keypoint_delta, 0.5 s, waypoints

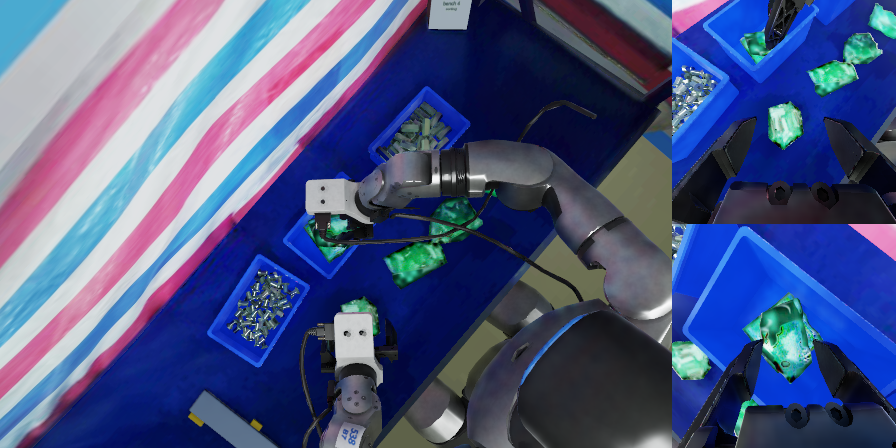R 5 864 126, -42 89 -19, -1 20 98, 54. L 36 813 -34, 7 79 61, 99 -11 3, 73. Camera 890, 0 99 14, 100 0 0

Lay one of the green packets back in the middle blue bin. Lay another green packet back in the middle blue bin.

R536439499482490497478490506 L502500500497501498506500500
